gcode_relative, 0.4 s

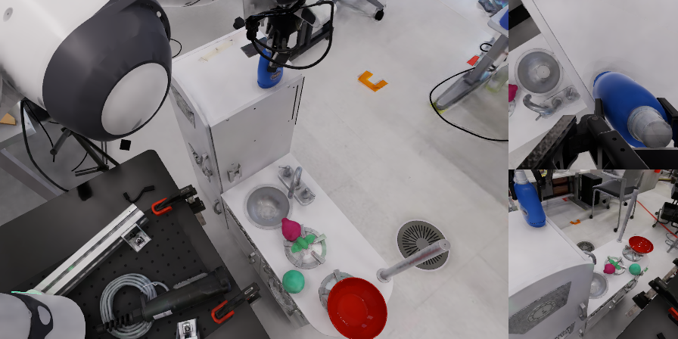R 668 302 452, -16 14 -98, 45 89 6, 52. Camera 308 -209 1034, 25 41 -88, 85 -52 0

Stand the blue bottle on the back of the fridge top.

G91 G1 X-1.4 Y0.4 Z-1.0 A0.1 B0.3 C0.0 S79.7
